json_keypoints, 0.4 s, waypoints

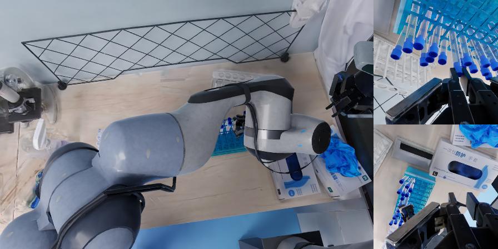R 390 -395 309, -10 23 -97, -92 -39 0, 22. L 455 -179 142, 47 28 -84, -48 88 2, 11. Camera 171 30 979, 33 -4 -94, -14 -99 0
{"right": {"points": [401.8, -422.6, 425.6, 409.3, -387.4, 309.3, 371.1, -403.6, 309.3]}, "left": {"points": [398.1, -212.6, 242.4, 447.7, -165.7, 142.4, 462.5, -193.0, 141.8]}}

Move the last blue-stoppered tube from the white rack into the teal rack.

{"right": {"points": [401.9, -422.5, 425.7, 409.3, -387.4, 309.3, 371.2, -403.6, 309.4]}, "left": {"points": [395.4, -213.6, 228.8, 448.9, -171.8, 129.3, 458.6, -189.7, 129.1]}}
